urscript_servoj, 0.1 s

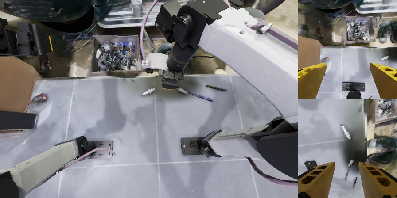R joints 30 95 86 -78 -6 -52, 257 -81 333, -2 12 -99, 99 -13 -3, 51. L joints 14 77 99 -84 7 11, 276 299 484, 48 1 -88, 3 -100 1, 94. Camera 57 2 734, 28 -3 -96, -3 -100 2
servoj([0.5191, 1.6631, 1.5018, -1.3683, -0.1049, -0.9110]) # right
rq_move(118) # right
servoj([0.2430, 1.3483, 1.7270, -1.4650, 0.1161, 0.1882]) # left
rq_move(0) # left

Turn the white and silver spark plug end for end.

servoj([0.6237, 1.7515, 1.5372, -1.3325, -0.0575, -1.0513]) # right
rq_move(121) # right
